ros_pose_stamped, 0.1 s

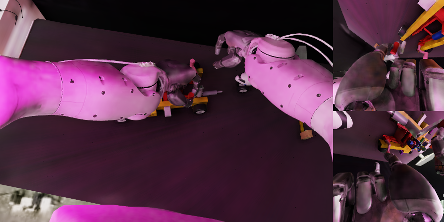R 621 -91 123, -2 33 -94, -100 8 5, 30, tips -48 -77 199, -45 -114 198, -26 -78 97, -6 -81 91, 13 -87 80. L 473 -32 145, -15 -37 -91, 99 -12 -12, 10, tips -46 89 189, -47 108 190, -28 80 95, -8 83 91, 11 89 80. Camera 220 2 802, 30 5 -95, 16 -99 0
right_pose: {position: {x: 0.6210, y: -0.0915, z: 0.1229}, orientation: {x: -0.665, y: 0.728, z: 0.131, w: 0.103}}
right_gripper: {position: 0.0296}
right_thumb: {thumb_x: -0.0481, thumb_y: -0.0769, thumb_z: 0.1988}
right_index: {index_x: -0.0453, index_y: -0.1144, index_z: 0.1979}
right_middle: {middle_x: -0.0261, middle_y: -0.0784, middle_z: 0.0969}
right_ring: {ring_x: -0.0064, ring_y: -0.0811, ring_z: 0.0913}
right_little: {little_x: 0.0127, little_y: -0.0872, little_z: 0.0799}
left_pose: {position: {x: 0.4728, y: -0.0323, z: 0.1455}, orientation: {x: 0.723, y: 0.659, z: -0.187, w: 0.089}}
left_gripper: {position: 0.0102}
left_thumb: {thumb_x: -0.0455, thumb_y: 0.0888, thumb_z: 0.1887}
left_index: {index_x: -0.0468, index_y: 0.1085, index_z: 0.1904}
left_middle: {middle_x: -0.0279, middle_y: 0.0804, middle_z: 0.0946}
left_ring: {ring_x: -0.0085, ring_y: 0.0827, ring_z: 0.0908}
left_little: {little_x: 0.0107, little_y: 0.0889, little_z: 0.0804}

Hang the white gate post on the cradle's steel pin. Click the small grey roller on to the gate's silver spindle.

right_gripper: {position: 0.0317}
right_thumb: {thumb_x: -0.0480, thumb_y: -0.0770, thumb_z: 0.1987}
right_index: {index_x: -0.0452, index_y: -0.1141, index_z: 0.1978}
left_pose: {position: {x: 0.4778, y: -0.0312, z: 0.1261}, orientation: {x: 0.738, y: 0.649, z: -0.158, w: 0.091}}
left_gripper: {position: 0.0000}
left_middle: {middle_x: -0.0278, middle_y: 0.0804, middle_z: 0.0947}
left_ring: {ring_x: -0.0085, ring_y: 0.0828, ring_z: 0.0906}
